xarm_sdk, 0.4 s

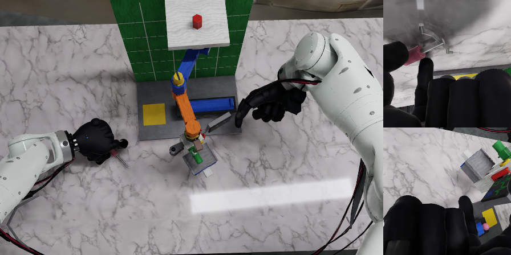R 455 -154 206, -60 80 -11, -8 8 99, 55, tips -32 -120 203, -19 -189 200, -30 -137 94, -13 -136 82, 2 -128 80. L 439 194 11, -23 -24 -94, 69 -72 1, 22, tips -30 152 184, -21 171 180, -29 139 86, -18 136 76, 1 130 70. Camera 165 -24 1124, 29 0 -96, -2 -100 0
right.set_servo_cartesian([455.3, -153.8, 206.2, 96.1, 0.9, -143.1])
right.set_gripper_position(511)
right.move_thumb(-31.8, -120.1, 202.8)
right.move_index(-18.6, -188.7, 200.1)
right.move_middle(-29.7, -137.5, 94.5)
right.move_ring(-13.3, -136.2, 82.5)
right.move_little(1.9, -128.3, 80.2)
left.set_servo_cartesian([438.6, 193.8, 11.5, 179.2, 19.6, 43.6])
left.set_gripper_position(197)
left.move_thumb(-30.5, 151.9, 183.8)
left.move_index(-20.5, 170.9, 179.7)
left.move_middle(-28.9, 138.8, 85.5)
left.move_ring(-17.9, 135.7, 75.6)
left.move_little(1.0, 130.2, 69.6)

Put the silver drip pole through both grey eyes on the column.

right.set_servo_cartesian([455.3, -153.9, 206.2, 96.1, 0.9, -143.0])
right.set_gripper_position(547)
right.move_thumb(-31.6, -120.3, 202.8)
right.move_index(-18.4, -188.3, 200.0)
right.move_little(1.9, -128.4, 80.1)
left.set_servo_cartesian([436.9, 193.7, 7.3, 179.6, 19.5, 43.9])
left.set_gripper_position(0)
left.move_thumb(-25.4, 157.0, 180.9)
left.move_index(-16.9, 164.3, 175.5)
